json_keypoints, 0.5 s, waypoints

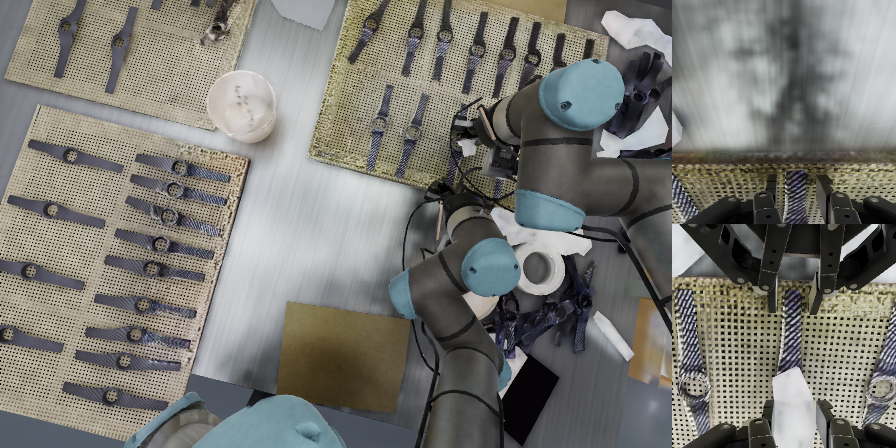R 742 -22 83, 22 0 -98, 1 100 0, 38. L 651 -22 27, 60 -4 -80, 6 100 0, 36. Camera 443 226 708, 10 -2 -99, 20 -98 4
{"right": {"points": [715.2, -22.0, 200.1, 741.3, -51.1, 83.1, 741.9, 6.4, 83.1]}, "left": {"points": [579.1, -16.8, 122.6, 652.9, 6.3, 26.7, 649.4, -49.3, 26.7]}}

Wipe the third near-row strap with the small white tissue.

{"right": {"points": [703.1, -23.7, 191.4, 708.5, -33.8, 71.5, 708.7, -13.8, 71.5]}, "left": {"points": [578.8, -15.8, 117.7, 652.7, 7.4, 21.8, 649.1, -48.3, 21.9]}}
